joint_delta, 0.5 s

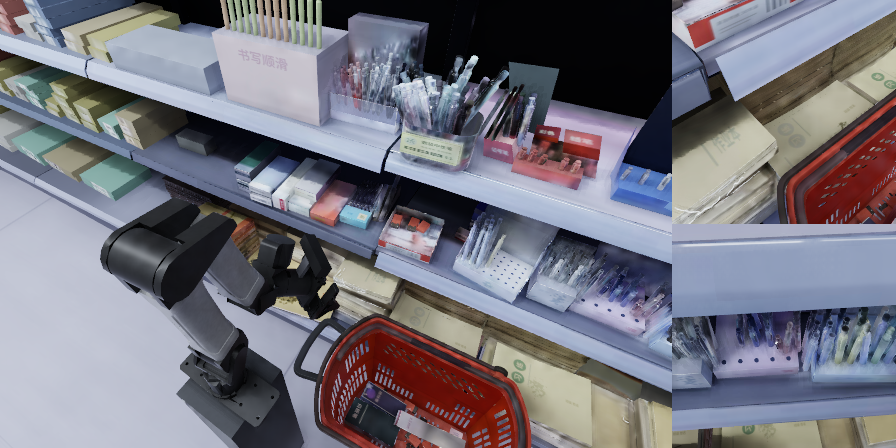R joints 0 72 72 -40 1 0, 341 -313 811, 76 -3 -65, -2 -100 2, 73. L joints 6 85 8 39 32 26, 272 258 559, 72 -46 -52, -57 -82 -5, 74. Camera -102 -9 1287, 57 37 -73, 53 -85 -1

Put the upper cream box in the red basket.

R500500500500500500501 L651481554432585524500
